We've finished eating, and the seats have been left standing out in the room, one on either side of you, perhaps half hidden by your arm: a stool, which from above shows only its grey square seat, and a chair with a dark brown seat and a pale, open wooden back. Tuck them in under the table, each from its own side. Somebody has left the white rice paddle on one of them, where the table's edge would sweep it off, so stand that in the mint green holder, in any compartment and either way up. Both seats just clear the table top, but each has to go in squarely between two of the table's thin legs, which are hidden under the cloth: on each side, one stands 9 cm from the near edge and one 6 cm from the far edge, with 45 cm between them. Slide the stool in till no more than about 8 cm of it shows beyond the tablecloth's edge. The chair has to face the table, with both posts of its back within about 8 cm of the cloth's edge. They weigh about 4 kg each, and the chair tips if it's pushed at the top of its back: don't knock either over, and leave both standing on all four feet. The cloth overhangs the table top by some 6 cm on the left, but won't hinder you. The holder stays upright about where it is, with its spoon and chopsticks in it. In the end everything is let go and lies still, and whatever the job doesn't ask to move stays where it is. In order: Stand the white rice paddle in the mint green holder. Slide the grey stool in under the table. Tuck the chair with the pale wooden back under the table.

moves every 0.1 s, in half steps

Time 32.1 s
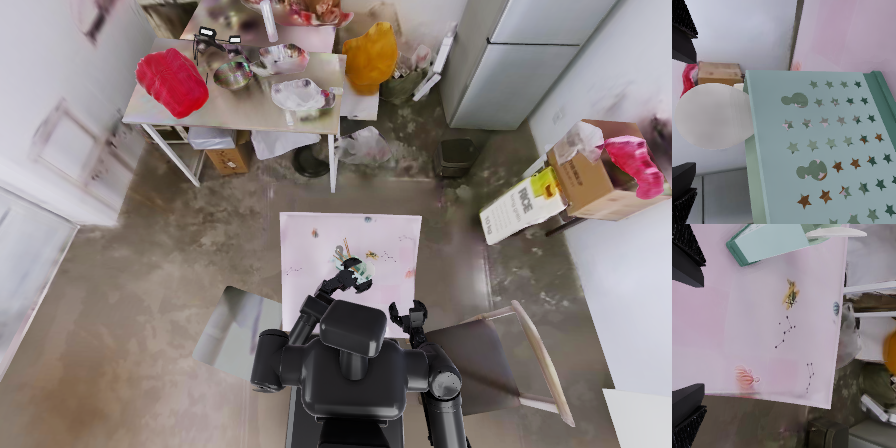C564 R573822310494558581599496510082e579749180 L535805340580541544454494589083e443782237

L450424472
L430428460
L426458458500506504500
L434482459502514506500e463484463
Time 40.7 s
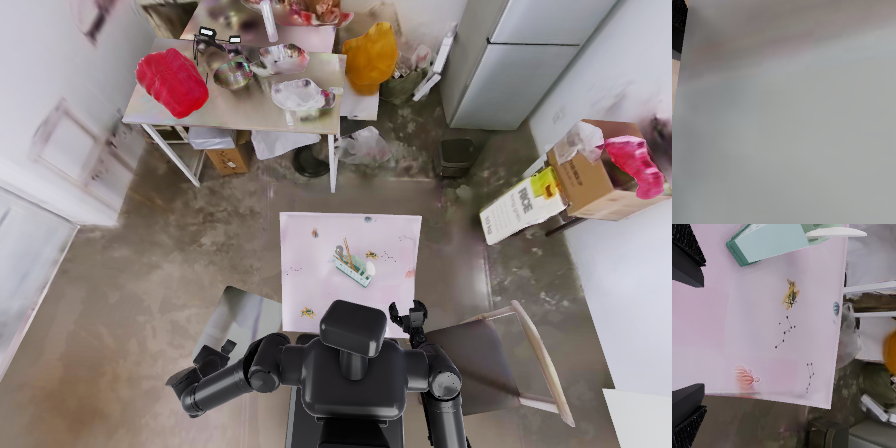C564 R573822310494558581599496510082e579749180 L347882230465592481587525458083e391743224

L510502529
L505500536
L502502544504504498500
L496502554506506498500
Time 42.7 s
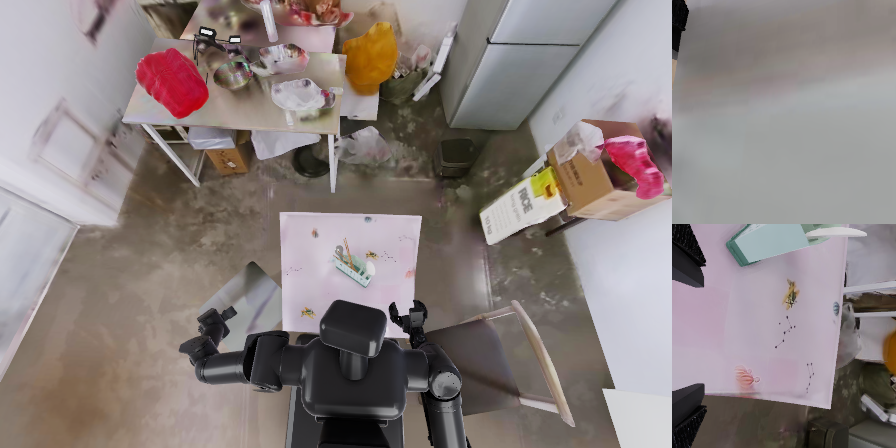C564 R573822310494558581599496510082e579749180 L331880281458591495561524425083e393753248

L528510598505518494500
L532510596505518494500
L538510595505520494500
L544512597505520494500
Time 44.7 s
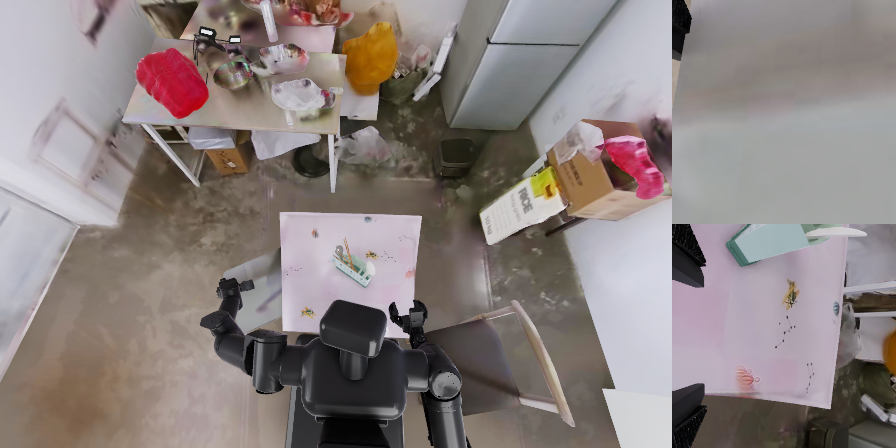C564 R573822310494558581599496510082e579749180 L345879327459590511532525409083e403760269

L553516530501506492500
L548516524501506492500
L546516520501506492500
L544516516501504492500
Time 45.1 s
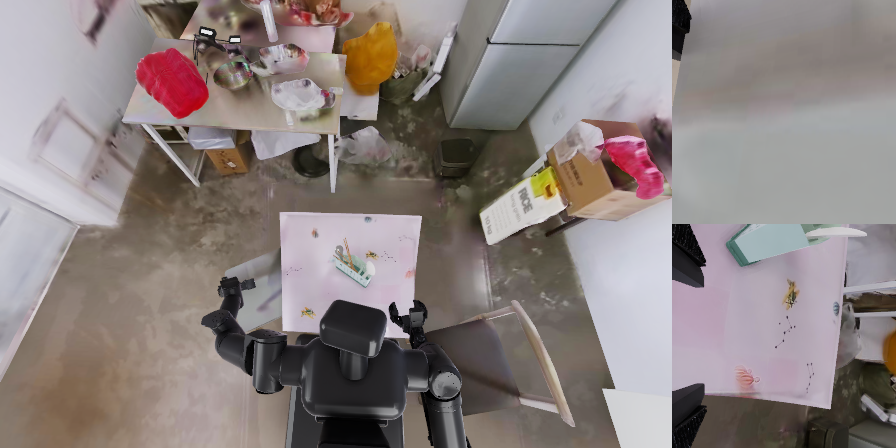C564 R573822310494558581599496510082e579749180 L346879328459590511531525408083e404760270

L541516515501504492500
L541516515501504492500
L541516515501504492500
L541516515501504492500
L541516515501504492500
L541516515501504492500
L553516532501506492500
L562516549501510492500
L578516564503512492500
L586516569503512490500
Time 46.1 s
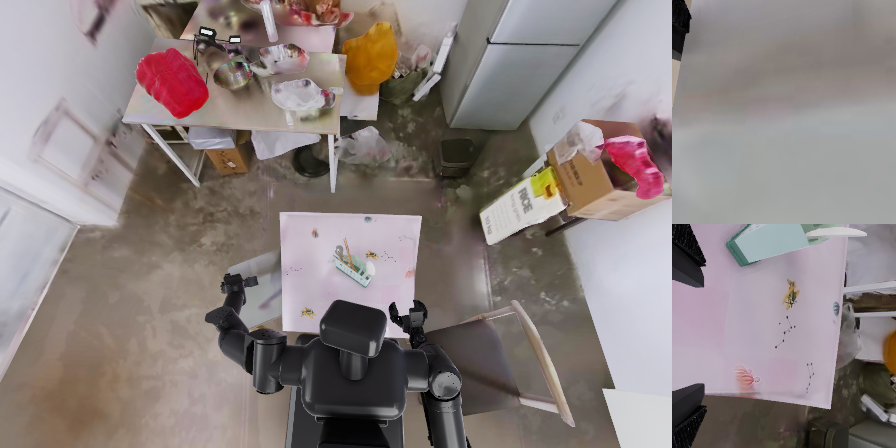C564 R573822310494558581599496510082e579749180 L350879334459590512527525407083e407761274

L590516569501512490500
L590514571501512492500
L594514572503512492500
L598514572503512490500
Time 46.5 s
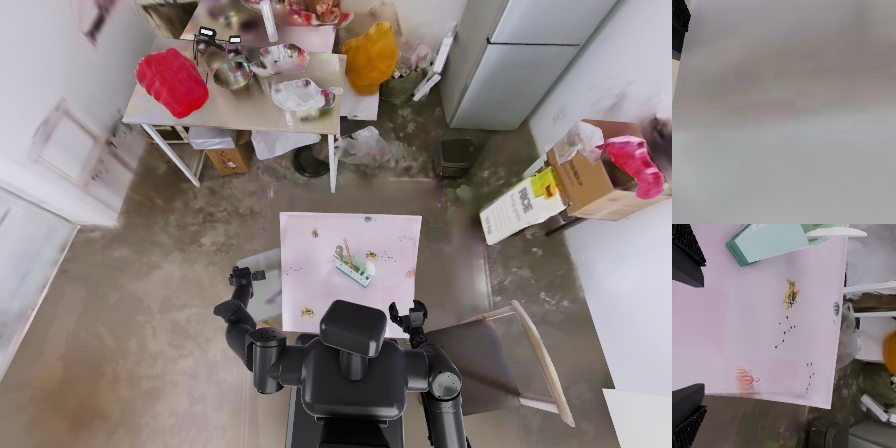C564 R573822310494558581599496510082e579749180 L359880344459590514523525406083e412762280

L600514570503514488500
L600514566503514488500
L599514562503514488500
L599512560503514486500
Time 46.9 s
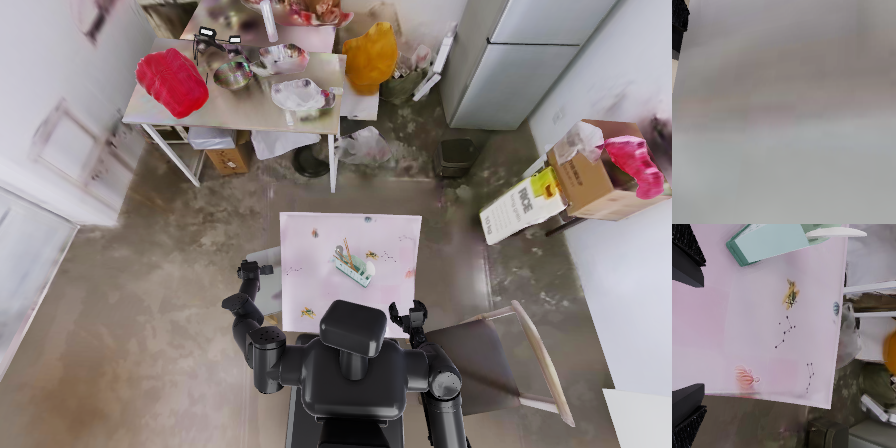C564 R573822310494558581599496510082e579749180 L368880353463591517518525405083e418763285

L605512559503514486500
L607512557503514486500
L609512555503514486500
L609512551503514486500
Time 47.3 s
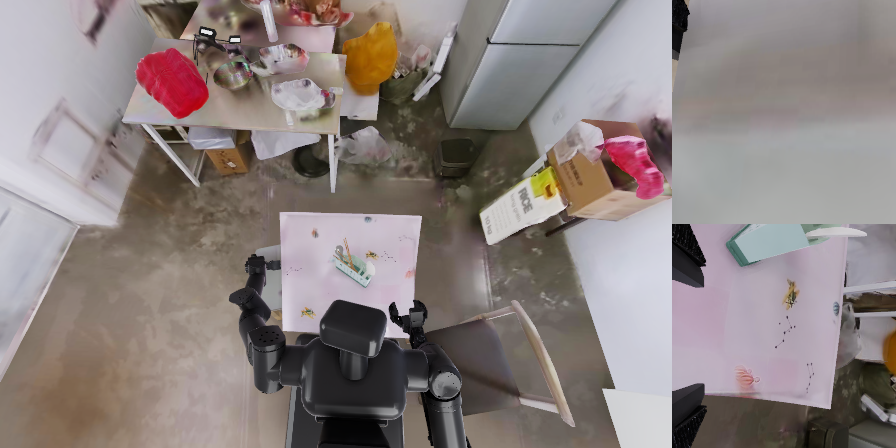C564 R573822310494558581599496510082e579749180 L381881362468593520512525404083e425762291

L610512549503514486500
L612512547503514486500
L589510533501512488500
L585510527501510488500
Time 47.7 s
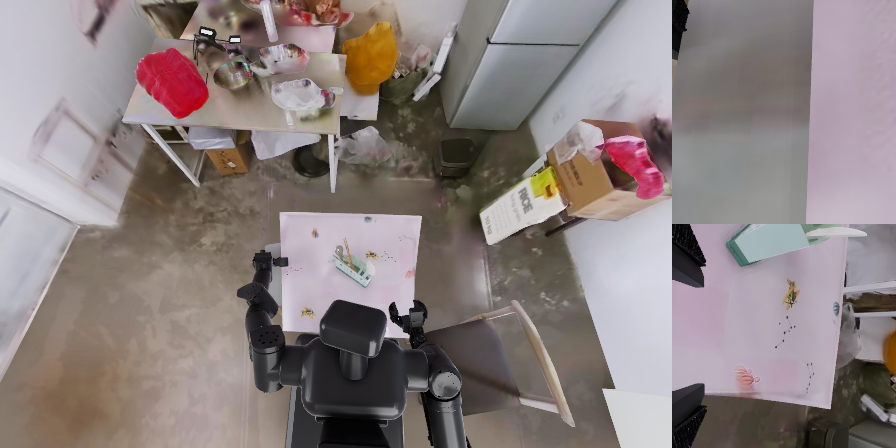C564 R573822310494558581599496510082e579749180 L392881368474594523508526404083e431762295

L580510523501510490500
L582508525501510490500
L576508522501508490500e533498513
L574510520501508490500e533498513
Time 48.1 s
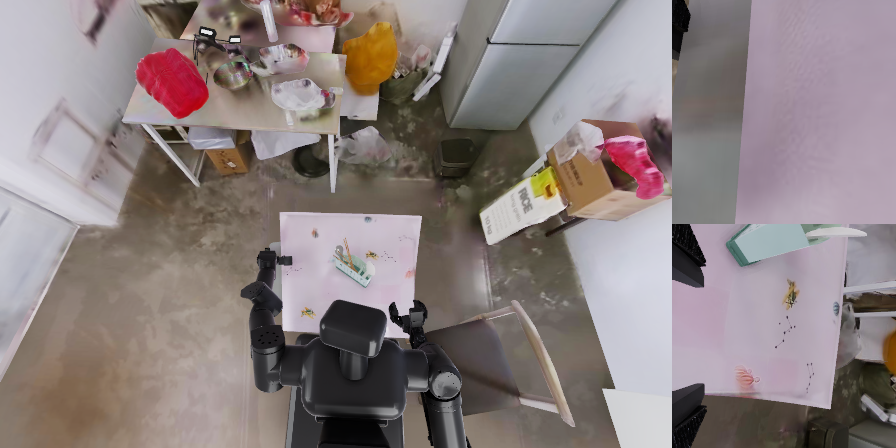C564 R573822310494558581599496510082e579749180 L398881372475594524504526403083e434762297

L567512510501502488500
L561512507499502490500
L561510509499504490500
L559510511499506490500
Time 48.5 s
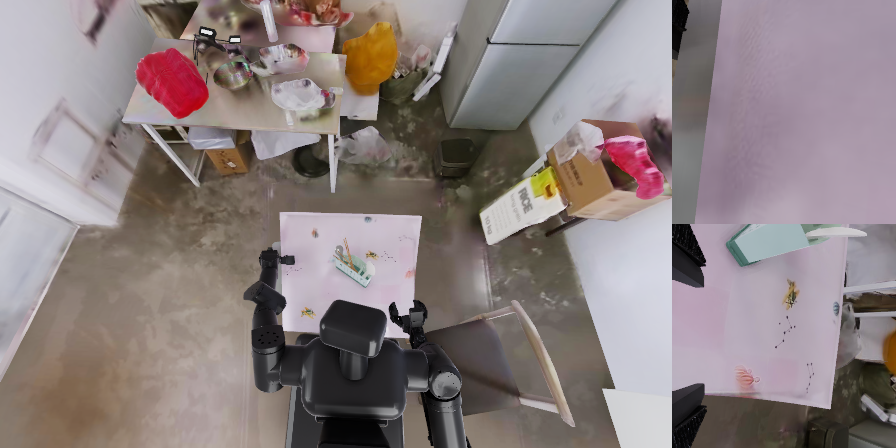C564 R573822310494558581599496510082e579749180 L401881372477594524505526403083e437761298

L559508513499506492500
L557508513499506492500
L557508513501506492500
L551508510501504492500
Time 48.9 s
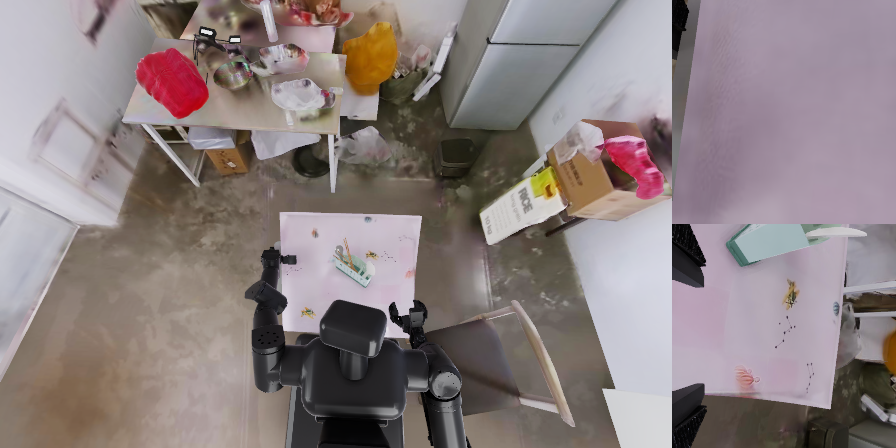C564 R573822310494558581599496510082e579749180 L404881373478594524503526403083e438761298

L547508508499504492500
L547508508499504492500
L545508508499504492500
L543508508499504492500
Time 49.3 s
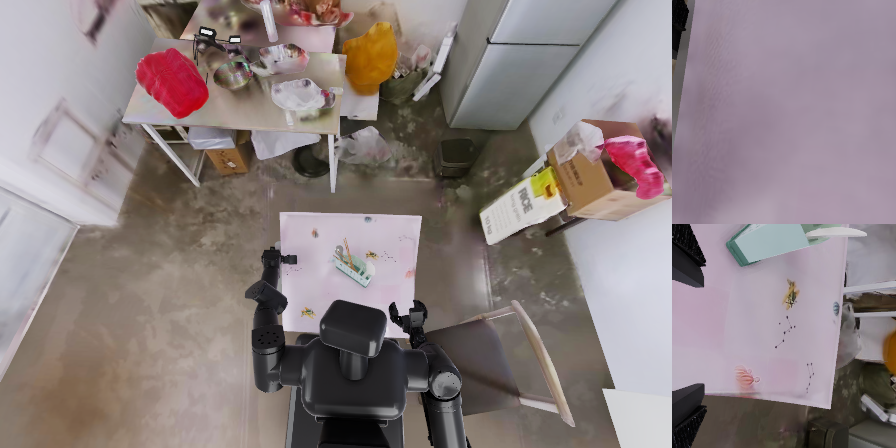C564 R573822310494558581599496510082e579749180 L404881373478594524503526403083e438761298

L541508507499504492500
L541508507499504492500
L541508507500502494500
L537506507500502494500
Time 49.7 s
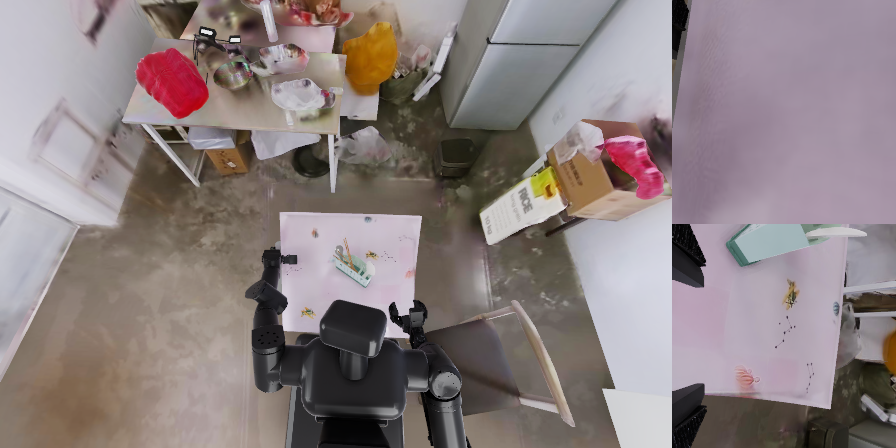C564 R573822310494558581599496510082e579749180 L405882373478594524503526403083e438761299

L539508507500504494500
L539508507500504494500
L537506507499502492500
L537506507499502492500
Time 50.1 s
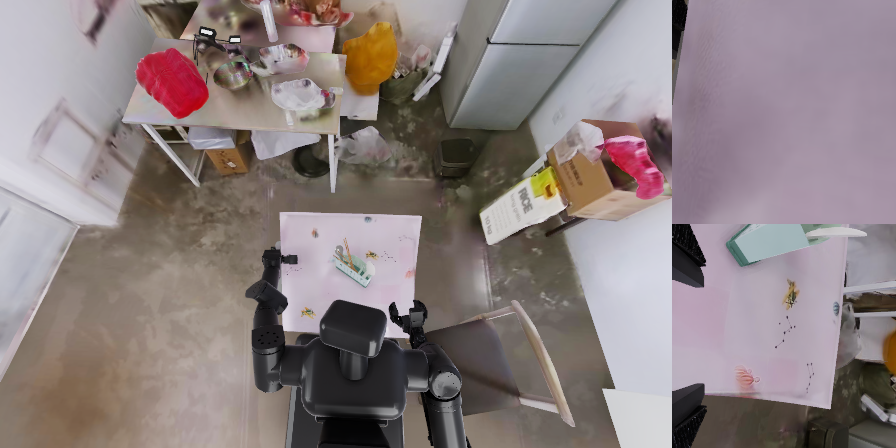C564 R573822310494558581599496510082e579749180 L405882373478595524503526403083e438761299

L535506507500504494500
L535506507500504494500
L533506507500504494500
L533506507500502494500
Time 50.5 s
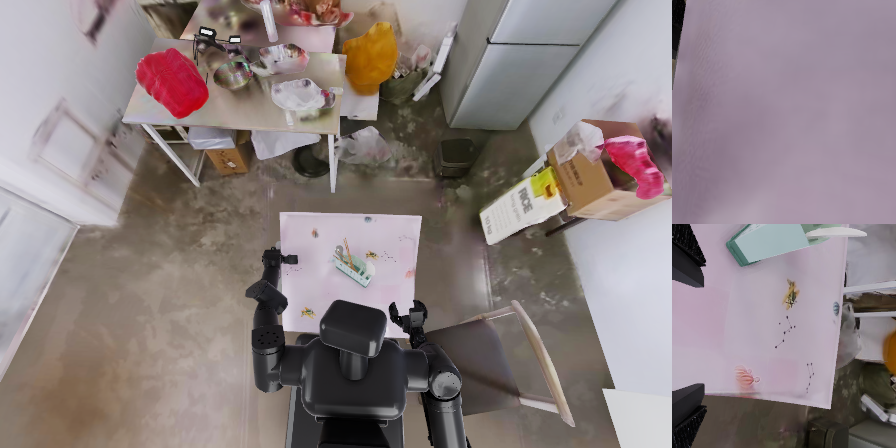C564 R573822310494558581599496510082e579749180 L406882373478595524503526403083e439761299

L533506507500502494500
L516492501500502494500
L508488501501502494500
L484474497e403530422
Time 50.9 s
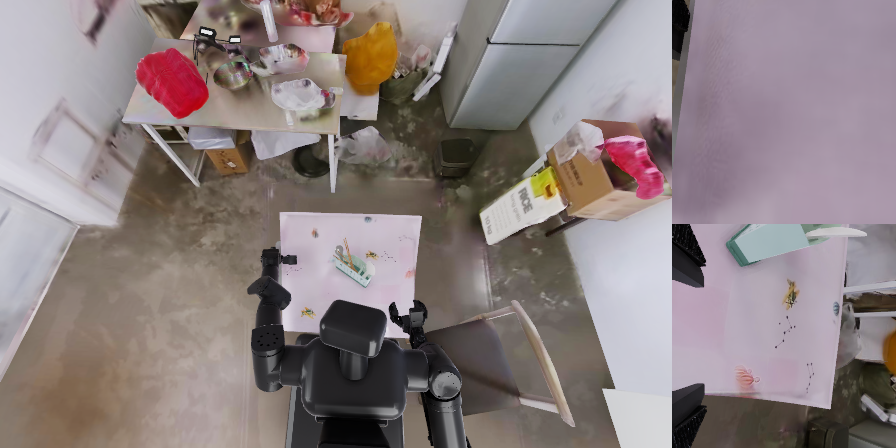C564 R573822310494558581599496510082e579749180 L406881372481595525504526403083e443759302

L469450489e338550367
L453430490e281558330
L450394496503506508500e223544302
L456362504507508509500e172518290
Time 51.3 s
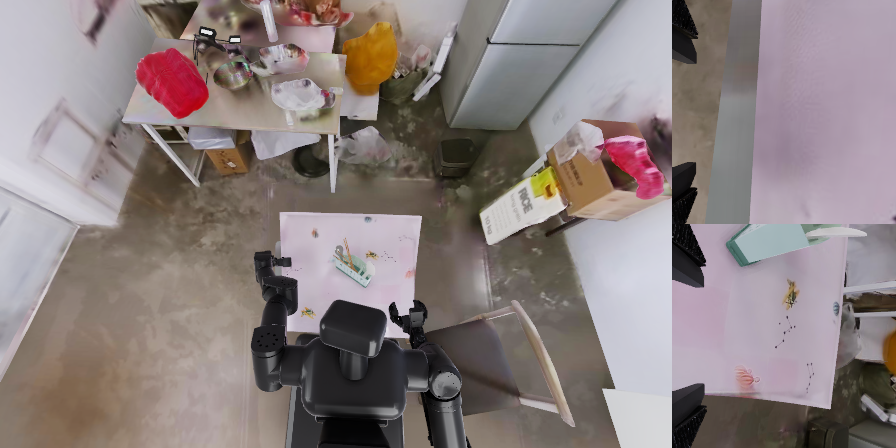C564 R573822310494558581599496510082e579749180 L399876364482597519509521403083e452764297

L479338516511512507500e129484290
L508326523512516503500e094442303
L541360533512520501500e097414339
L564364523508524497500e091374361
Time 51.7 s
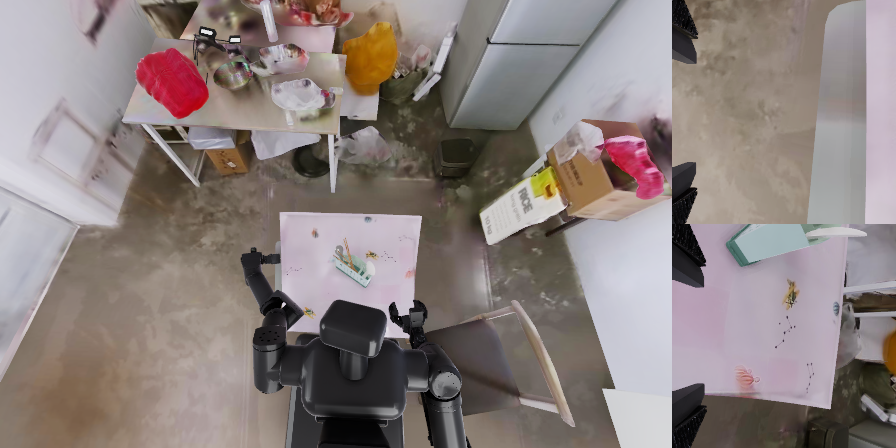C564 R573822310494558581599496510082e579749180 L386856364475594523512527404083e445775279

L584370497501526492500e101336387
L599418480495526488500e144324423
L600468468491524489500e198320461
L566504468490516495500e253326498
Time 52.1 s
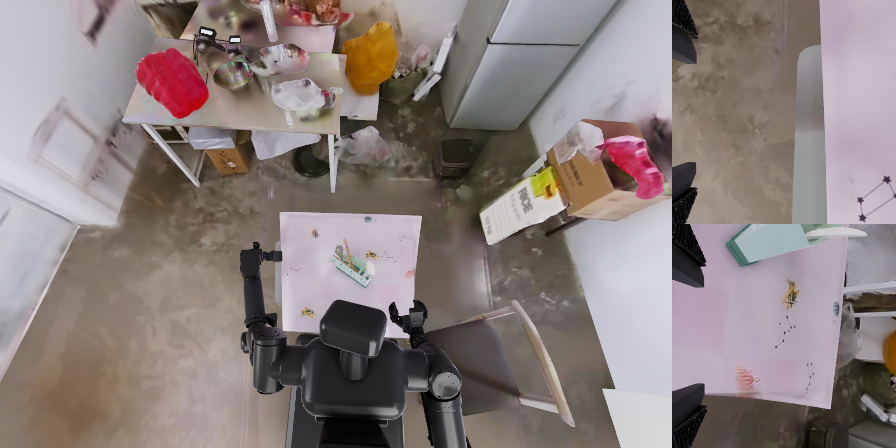C564 R573822310494558581599496510082e579749180 L396842364481595526504527404083e424776263

L517510483494506500500e290332527
L498502496e300334537
Le300336537
Le302336536
Le302336536
Le303336538
R522504480492500501500
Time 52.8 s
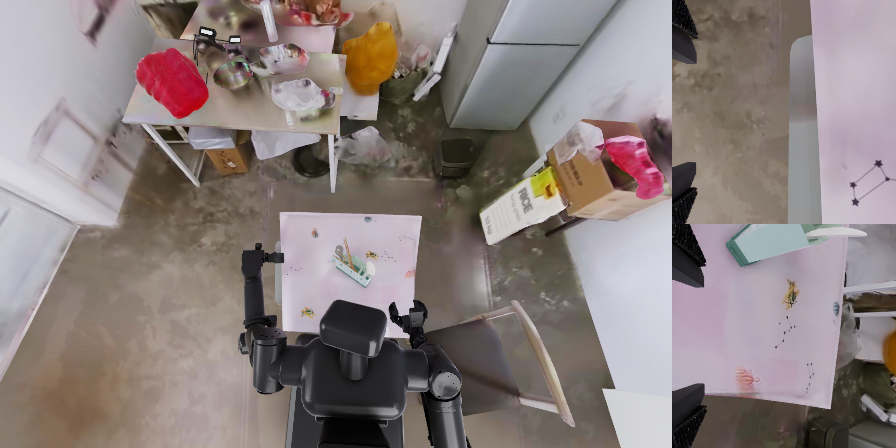C564 R573822310494559580599496510082e580749180 L397842363481595525502526403083e422775262

R545506460486500499500
R538502471490500497500e550468494
R535504467490500499500e562462495
R542508454486498499500
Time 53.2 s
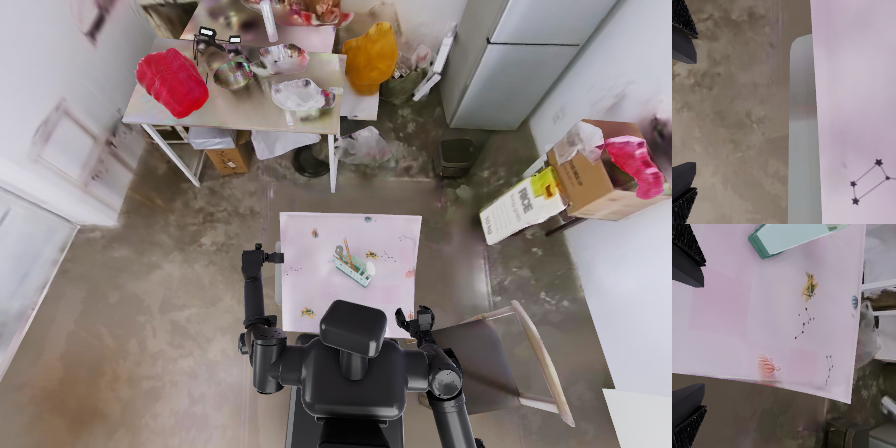C564 R581823302493566575599498511082e587743178 L397842363481595525502526403083e422775262

R556512445484500497500
R535506467490500499500
R533508465488500499500e538464497
R538510453486498499500e544454496
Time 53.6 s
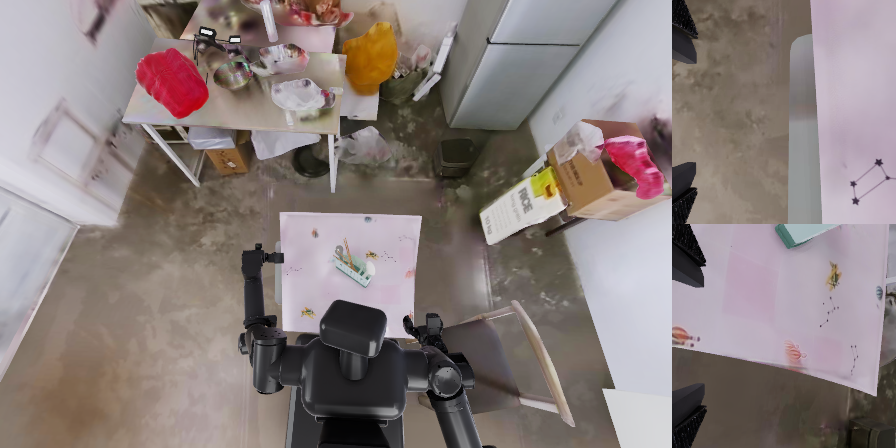C564 R588825294493573569599499511082e592736177 L397842363481595525502526403083e422775262

R551514442482498498500
R535510461488500499500
R535508463490500497500
R538512449486500499500
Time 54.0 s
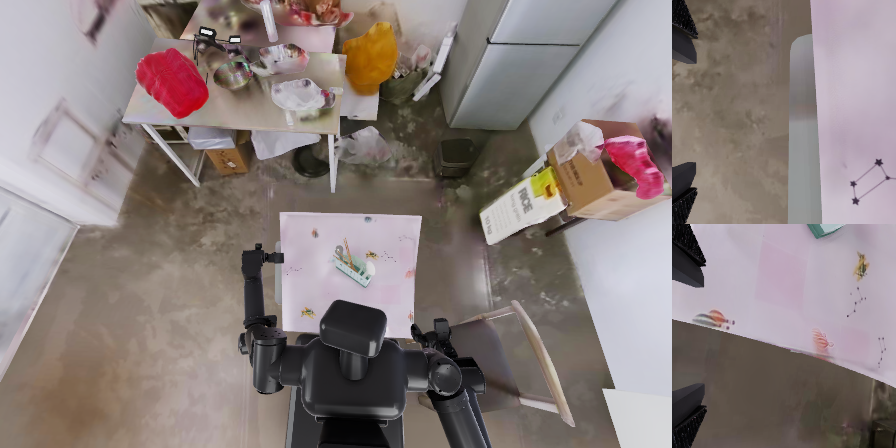C564 R595827285493579561599500512082e595729176 L397842363481595525502526403083e422775262

R549516438482500499500e524458498
R535510459488500499500e522470502
R535510459488500499500
R536512449484500501500
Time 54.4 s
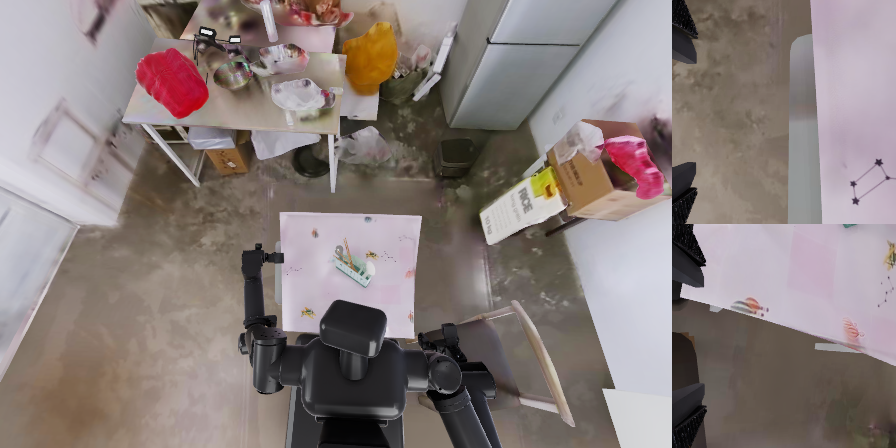C564 R602830276492584553599502512082e598723175 L397842363481595525502526403083e422775262

R549514438482500498500
R533508461490500497500
R531508459488500499500
R536510447484498501500
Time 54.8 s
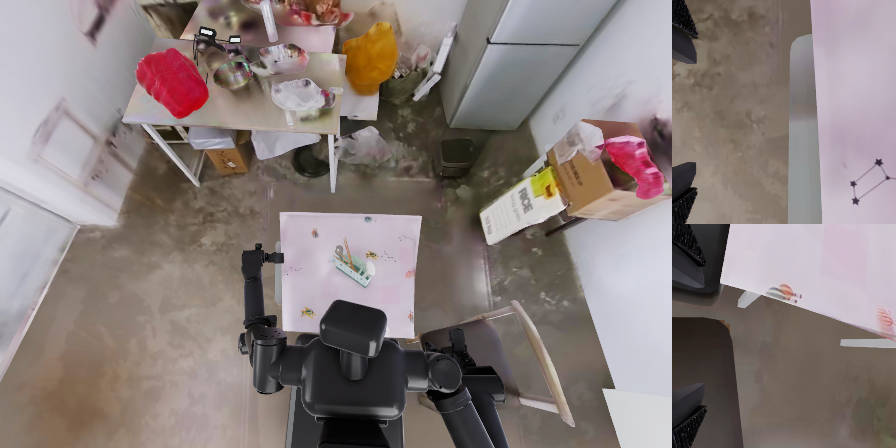C564 R608831268493588546599502512082e600719175 L397842363481595525502526403083e422775262

R549514438482500499500
R533510459488500499500
R531508459488500499500
R536508447486500499500
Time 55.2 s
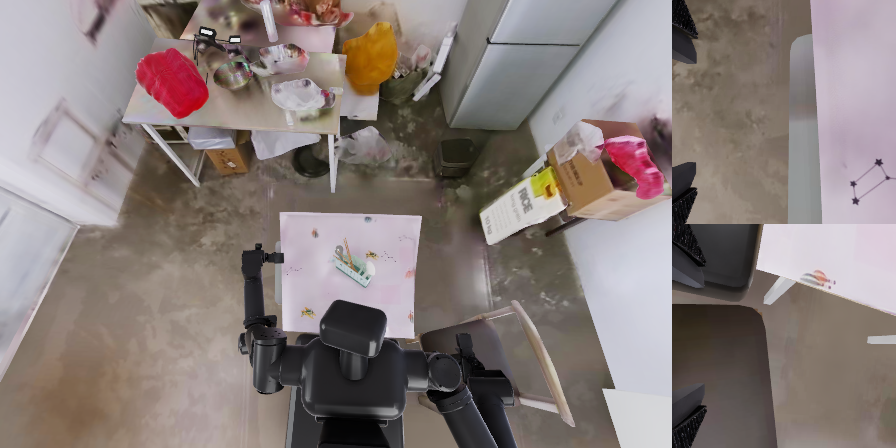C564 R616834257492593536599504512082e602715176 L397842363481595525502526403083e422775262

R547512436482500498500
R531508459488500499500
R533506461488500499500
R538508447486500501500
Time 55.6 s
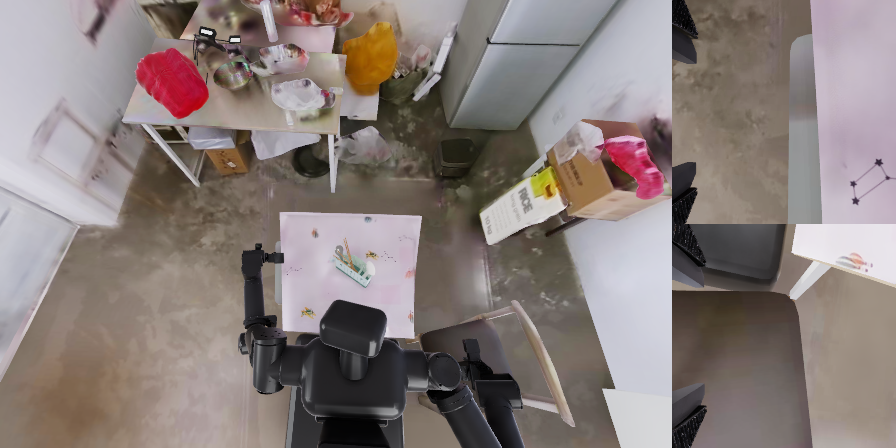C564 R623835247492596527599505512082e605712177 L397842363481595525502526403083e422775262

R547510436482500499500
R533508457488500499500
R531506461488500499500
R538508449486500499500
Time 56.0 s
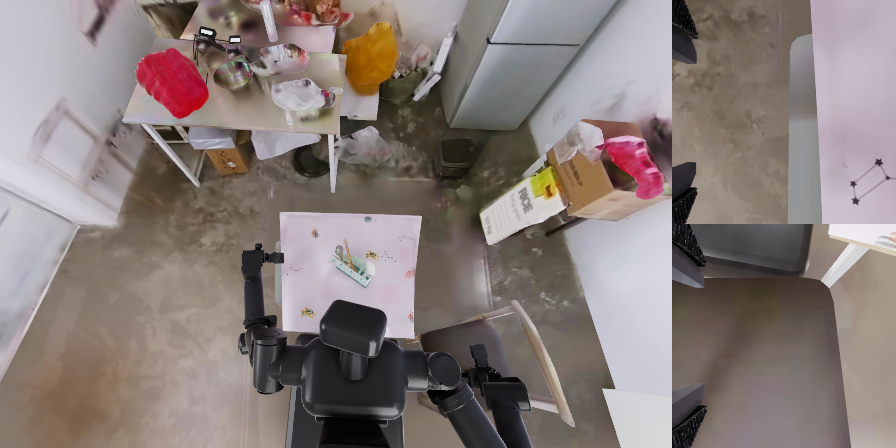C564 R630837237492598517599506512082e608710179 L397842363481595525502526403083e422775262

R547510438482500499500
R531506457488500499500
R533506459488498499500
R538508447486498499500
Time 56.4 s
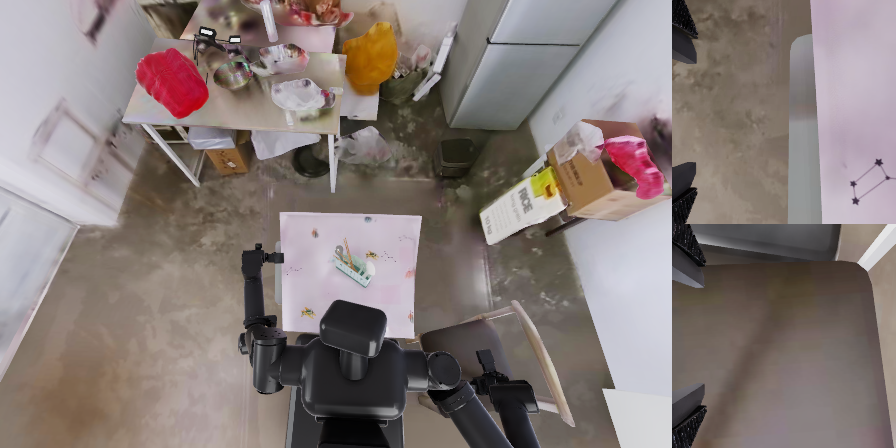C564 R637839228492599508599507512082e611709181 L397842363481595525502526403083e422775262

R547510438484500499500
R529506459488502499500
R529506459488500499500
R534508447486500501500
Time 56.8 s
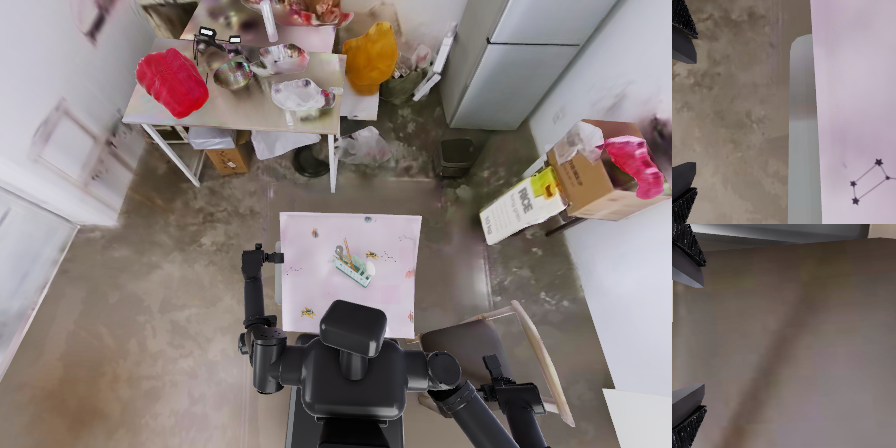C564 R644840218492600498599508511082e615708184 L397842363481595525502526403083e422775262

R543510434482500499500
R528508455488500499500
R526508456488500499500
R531510443484500501500
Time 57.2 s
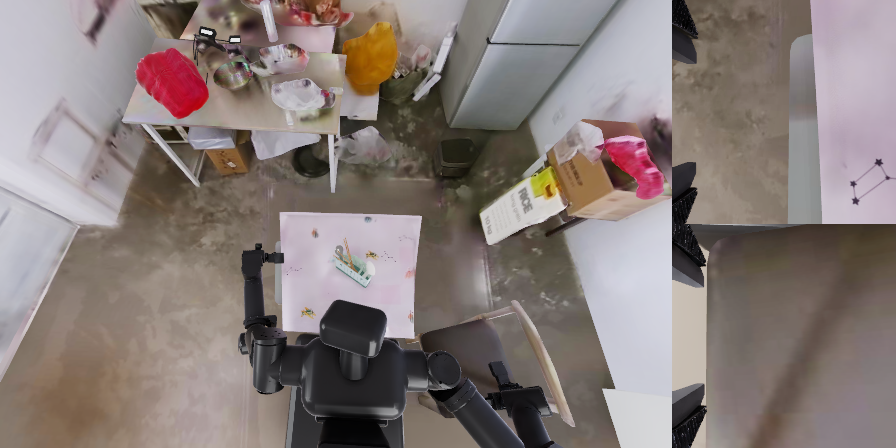C564 R650842208492599488599509510082e618709187 L397842363481595525502526403083e422775262

R535512439484500501500
R525508460490500499500
R517508466494500499500
R517508468
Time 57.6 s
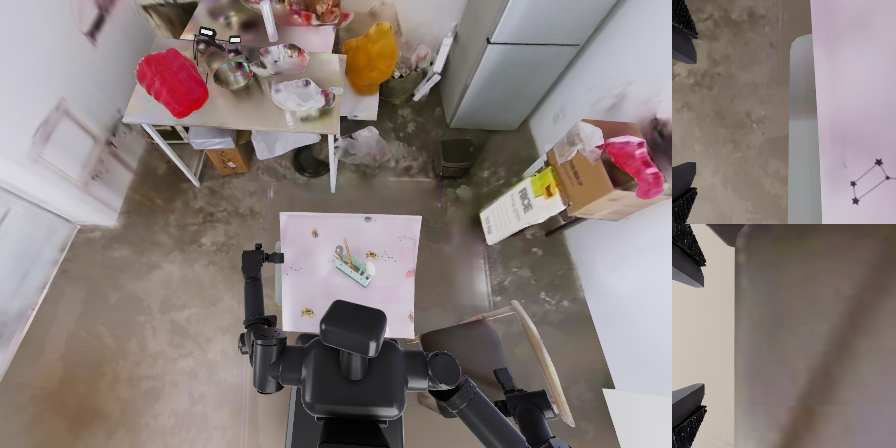C564 R655843200492598482599509510082e620710189 L397842363481595525502526403083e422775262

R515508467496500500500
R512506473
R510504481
R509504483498500500500
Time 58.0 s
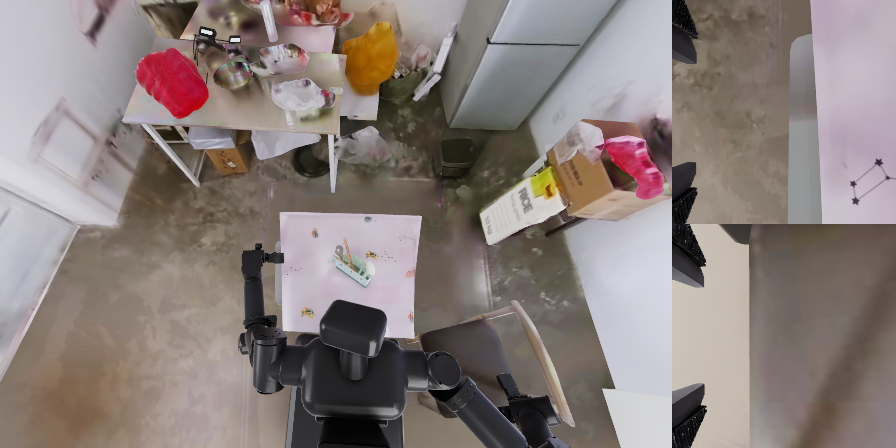C564 R658844194492598480599510510082e620710189 L397842363481595525502526403083e422775262

R507504485
R505504490
R507504487
R507504487498500500500
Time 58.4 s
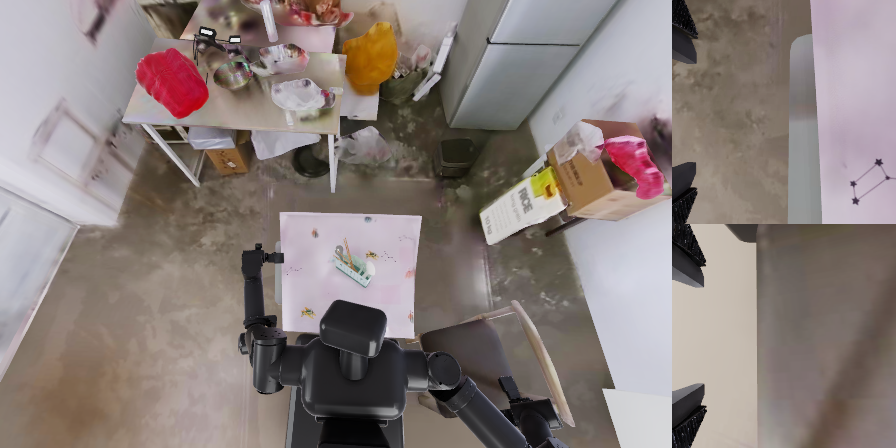C564 R659845191492597479599510510082e621711189 L397842363481595525502526403083e422775262

R503502492
hold
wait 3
R495528486500502502500
R492554473
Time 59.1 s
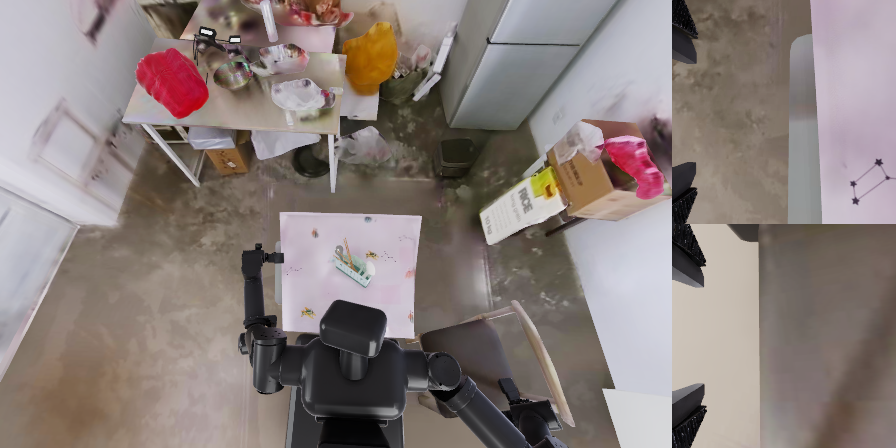C564 R659849189492597479599511509082e621714190 L397842363481595525502526403083e422775262

R487564467498504504500
R492542481
R495544484
R492558479500504502500
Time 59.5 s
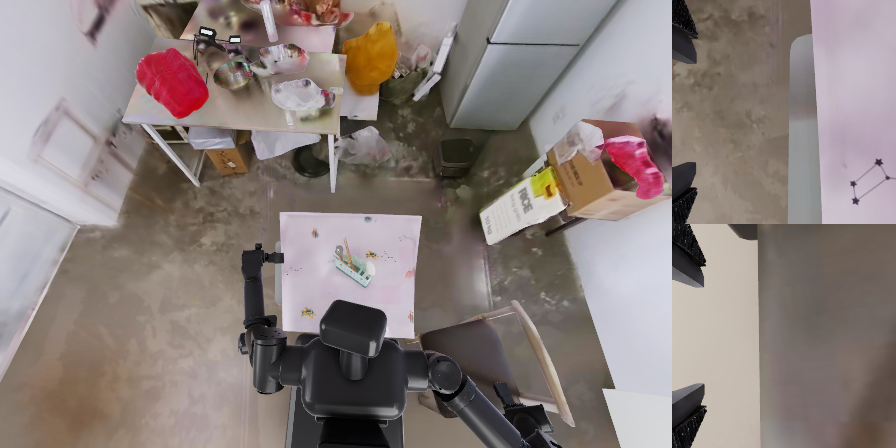C564 R658858185490597478599512508082e621722191 L397842363481595525502526403083e422775262

R488564473500506504500
R493568485
R496572494
R496550502
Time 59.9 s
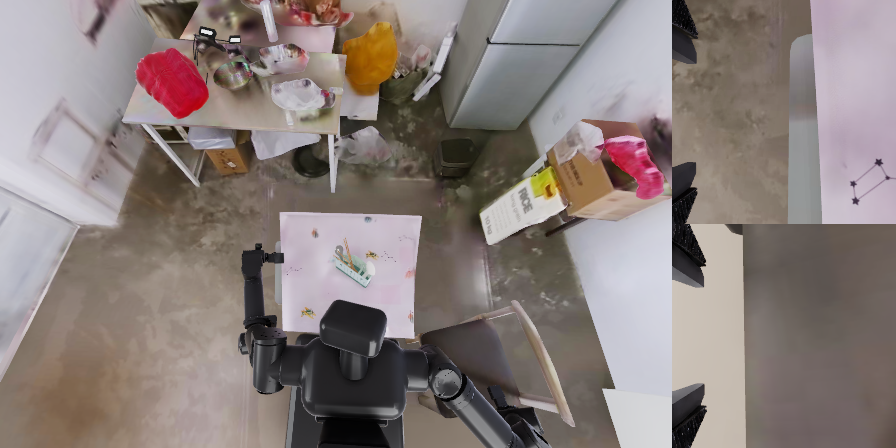C564 R656872182488597478599514506082e619737196 L397842363481595525502526403083e422775262

R496548504
R499560506
R494548519
R496524524
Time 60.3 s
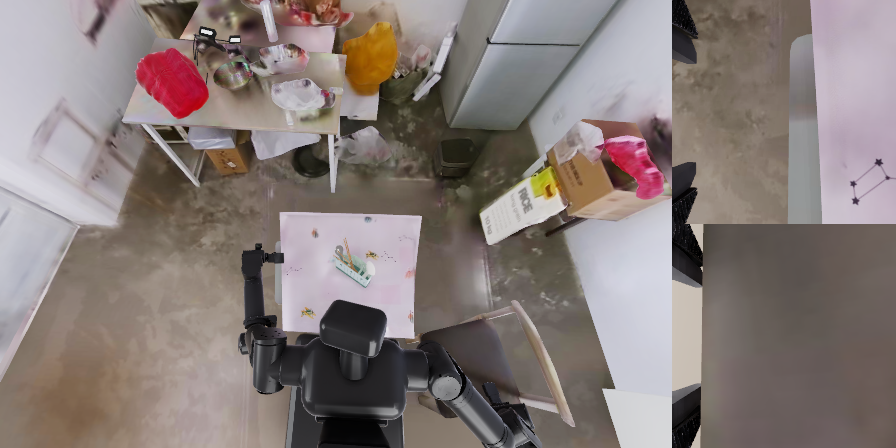C564 R655881184488597479599514505082e617746201 L397842363481595525502526403083e422775262

R498508528
R496502528
R495500533
R493500537
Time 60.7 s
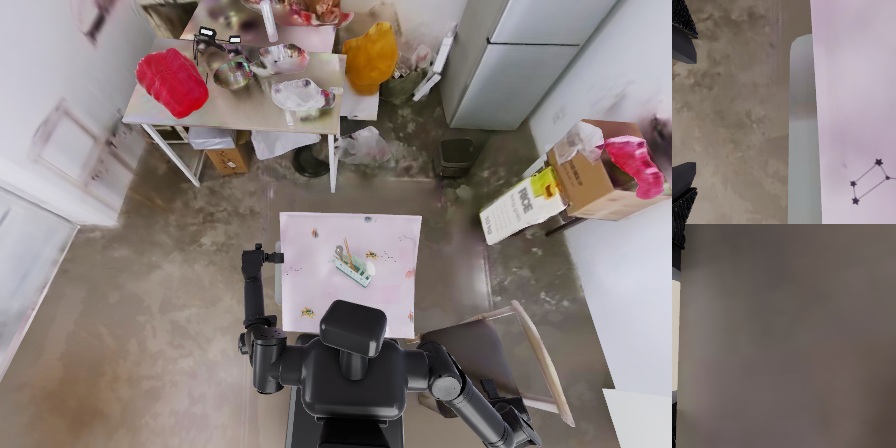C564 R655881186488596476599513505082e618746201 L397842363481595525502526403083e422775262

R490502545504502500500
R485504555508504501500
R482506570510504503500
R482506576510504501500
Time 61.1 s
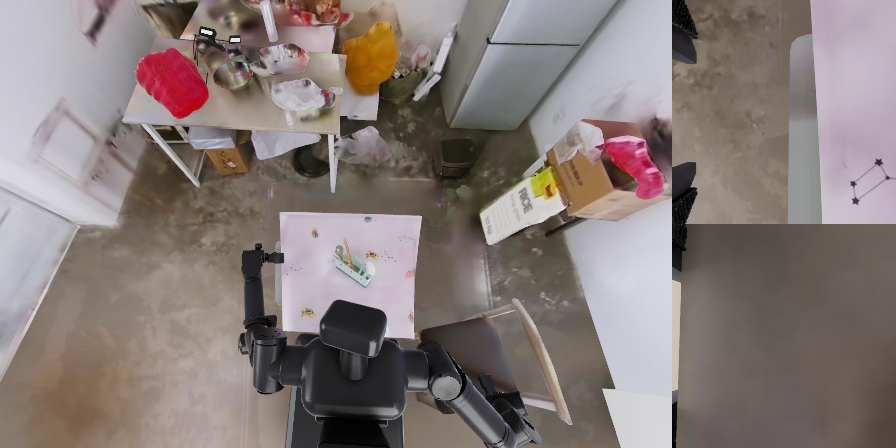C564 R652881190487596475599513502082e618745201 L397842363481595525502526403083e422775262

R483506582512506501500
R479506588514506501500
R478506592512508501500
R474506598512510501500
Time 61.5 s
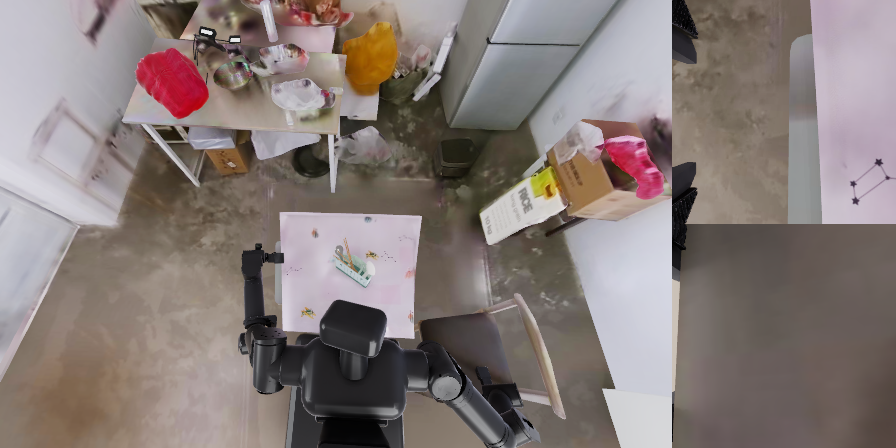C564 R648881199486596478599513496083e618746201 L397842363481595525502526403083e422775262

R473506607514510499500
R471506615516510499500
R472504617516510501500
R473502615514510501500
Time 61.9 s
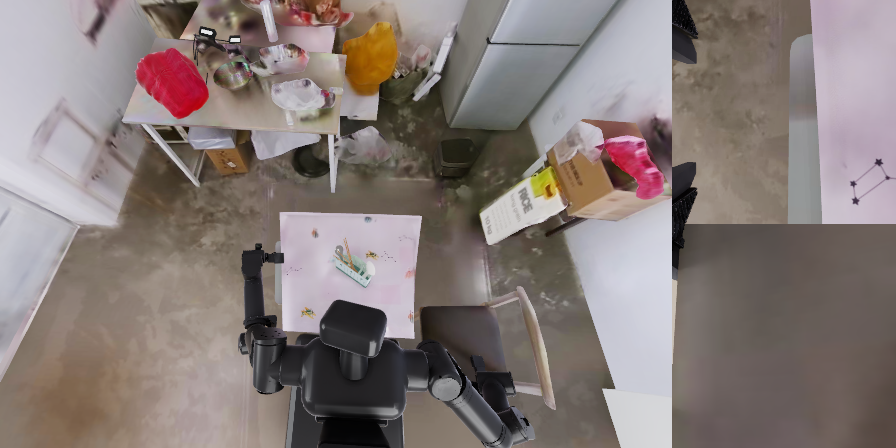C564 R642882212485597482598513488083e617748202 L397842363481595525502526403083e422775262

R475502612514510499500
R475502612514512499500
R475502612516512501500
R477500612516512499500
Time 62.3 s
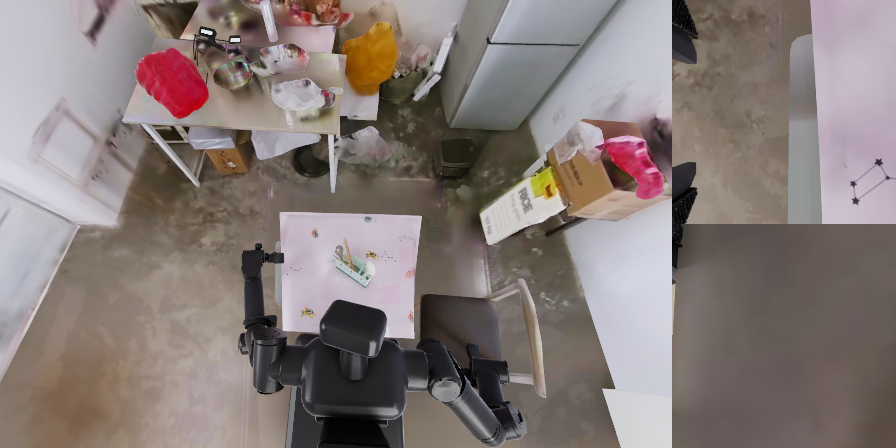C564 R637883225484598486597513480083e615752204 L397842363481595525502526403083e422775262

R479498610514512499500
R477498610514512499500
R479498610514514499500
R479498610514514499500
